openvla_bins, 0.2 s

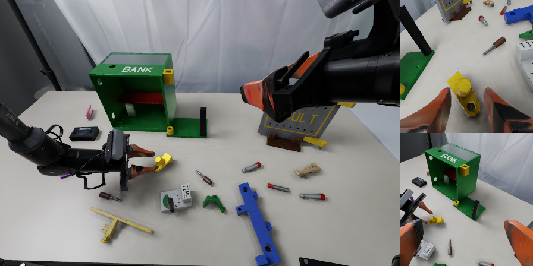R 108 -78 263, -52 -18 84, 80 -44 40, 99. L -145 84 529, 88 9 47, 17 86 -48, 36. Camera 481, 0 -72 -70

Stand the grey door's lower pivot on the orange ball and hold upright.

128 128 128 128 128 128 254 132 129 130 129 129 127 89
